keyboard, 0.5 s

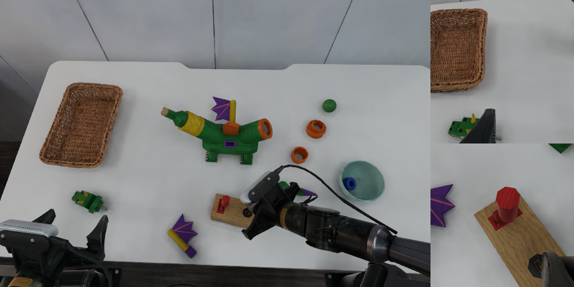R 75 705 187, -45 80 40, 73 6 68, 18. L -281 566 120, 10 51 86, 99 1 -12, 99. Camera 855, -2 90 44, 100 3 0

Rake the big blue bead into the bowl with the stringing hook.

R> z21
